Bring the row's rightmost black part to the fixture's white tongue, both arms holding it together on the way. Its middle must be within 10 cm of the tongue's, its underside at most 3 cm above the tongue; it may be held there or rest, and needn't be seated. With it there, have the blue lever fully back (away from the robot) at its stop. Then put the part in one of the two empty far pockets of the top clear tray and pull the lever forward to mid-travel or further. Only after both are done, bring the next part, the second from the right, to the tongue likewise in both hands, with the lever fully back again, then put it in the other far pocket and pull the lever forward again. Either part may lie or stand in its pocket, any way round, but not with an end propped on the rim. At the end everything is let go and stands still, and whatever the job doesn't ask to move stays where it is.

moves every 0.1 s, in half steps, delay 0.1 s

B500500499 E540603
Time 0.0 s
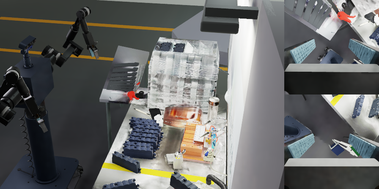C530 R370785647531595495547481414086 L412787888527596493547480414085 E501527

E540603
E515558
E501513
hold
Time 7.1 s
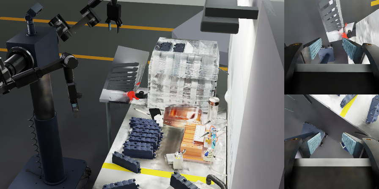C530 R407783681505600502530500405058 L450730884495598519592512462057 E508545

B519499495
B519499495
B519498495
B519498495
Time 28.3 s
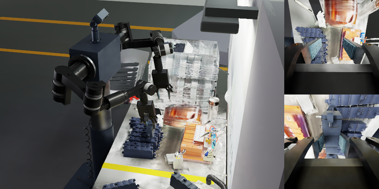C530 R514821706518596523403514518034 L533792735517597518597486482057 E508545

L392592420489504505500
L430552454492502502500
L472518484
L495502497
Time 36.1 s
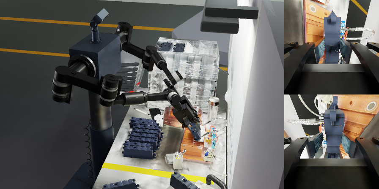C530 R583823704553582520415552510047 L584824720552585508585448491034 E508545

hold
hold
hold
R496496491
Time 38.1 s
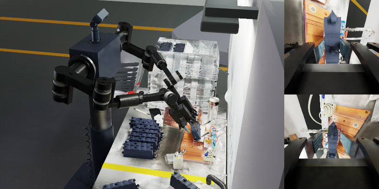C530 R577816691553582521415552509048 L584824720552585508585448491034 E508545

R496494493
R497494495
R495494497
R495494497
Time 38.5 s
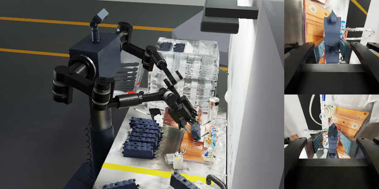C530 R576814690553582521415552509048 L584824720552585508585448491034 E508545

R497494497
R497496497
R498496498
R498496498
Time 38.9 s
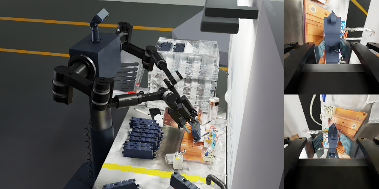C530 R576814689553582521415552509048 L584824720552585508585448491034 E508545

R497496497
R497496497
R498496498
R498496498
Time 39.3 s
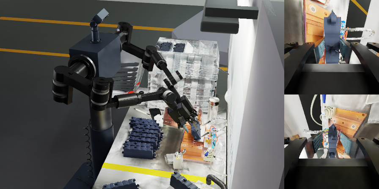C530 R575813689553582521415552509048 L584824720552585508585448491034 E508545

R497496497
R497496497
R498496498
R500496498
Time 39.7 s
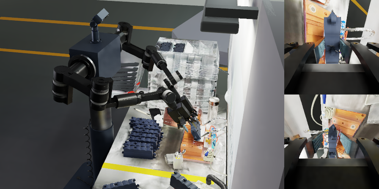C530 R574812688553582521415552509048 L584824720552585508585448491034 E508545

hold
hold
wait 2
R505506493500502502500
R521520473503508503500
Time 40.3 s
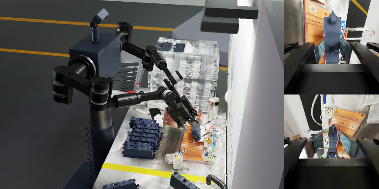C530 R575812688553582521415552509048 L584824720552585508585448491034 E508545

R540536448505516505500
R548552430506522507500
R545562418506526507500
R540566413506526507500
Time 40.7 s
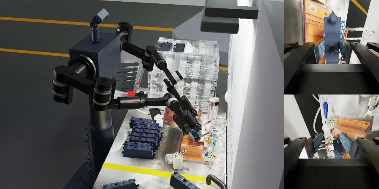C530 R583820674552584516415548522048 L584824720552585508585448491034 E508545

R531560417505524505500
R518548434505520503500
R507530459503512503500
R503512485
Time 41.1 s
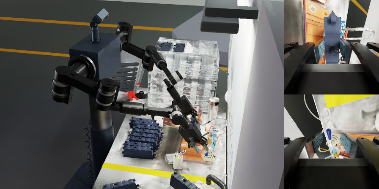C530 R589831659551585511418544537048 L584824720552585508585448491034 E508545

hold
hold
hold
hold
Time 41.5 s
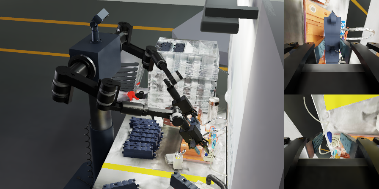C530 R589832658551585510419544538049 L584824720552585508585448491034 E508545

R511506502497498497495
R519512504496498493495
R520514506498500492495
R511510504499500496491
R509510502498500498491
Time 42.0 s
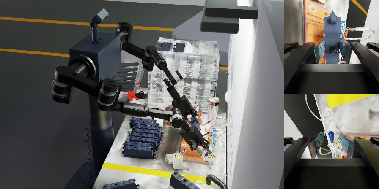C530 R592834658554583509420548537042 L584824720552585508585448491034 E508545

R513512501497500497494
R511514506499498494500
R511514504
R506510501500500498500
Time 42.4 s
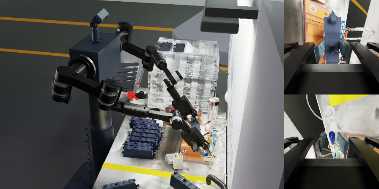C530 R595837658557582508421551536032 L584824720552585508585448491034 E508545

R508504500497500495500
R512500497496500493500
R511500495497500495500
R509500496499500496500
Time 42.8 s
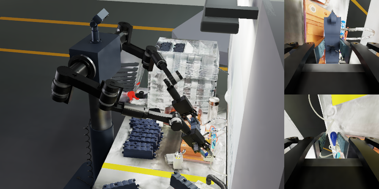C530 R597838658560580507423554535032 L584824720552585508585448491034 E508545

R509500496499500496500
R508500498497500497500
R506500499497500497500
R506500499499500496500
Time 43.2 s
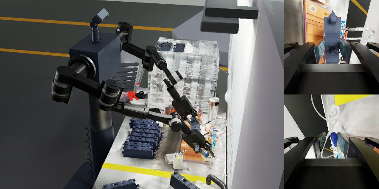C530 R599838657562578506425557534032 L584824720552585508585448491034 E508545

R507500496499500496500
R506498499499500496500
R506498501
R506500499497500497500
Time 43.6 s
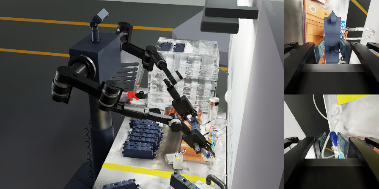C530 R600838657564577505427559533032 L584824720552585508585448491034 E508545

R504500499
R504500501499500496500
R504500499
R503500497498500498500
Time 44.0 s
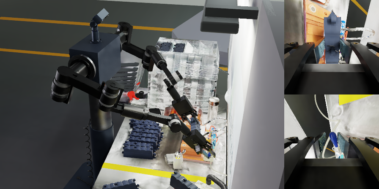C530 R601838657566575504428561533032 L584824720552585508585448491034 E508545

R506498499497500497500
R506498499
R503500497500500498500
R506498499499500496500
